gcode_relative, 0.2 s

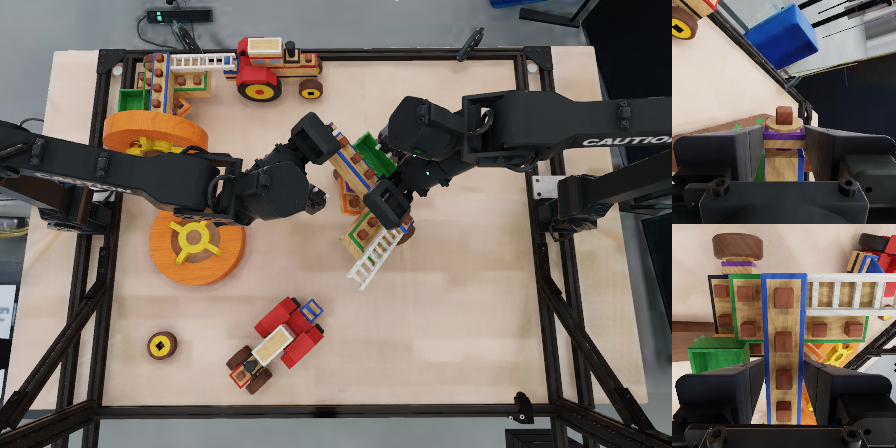R 1 -94 191, -11 53 -84, -71 55 44, 32. L 85 1 226, 71 -57 -42, 9 -51 85, 31. Camera -172 -22 805, 20 0 -98, -1 -100 0

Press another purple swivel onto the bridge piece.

T1 G91 G1 X0.8 Y0.0 Z1.6 A0.0 B0.0 C0.0 S0.0
T2 G91 G1 X-2.5 Y-2.0 Z-1.4 A0.1 B0.8 C-1.2 S0.0
